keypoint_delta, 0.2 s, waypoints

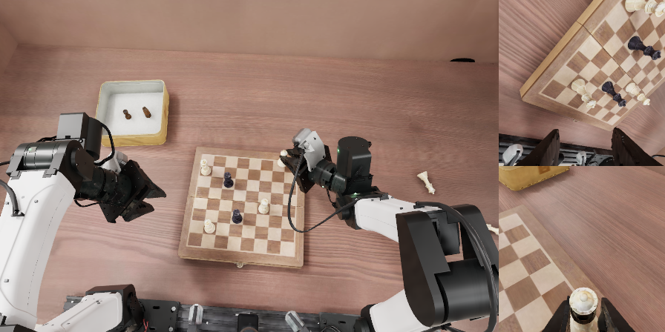R 87 719 363, -66 44 61, 68 2 73, 15. L -189 638 225, 47 88 10, 67 -43 61, 36. Camera 809, 0 90 43, 100 0 0

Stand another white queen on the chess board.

R496509499510499512490498490 L500500500497502497503498503
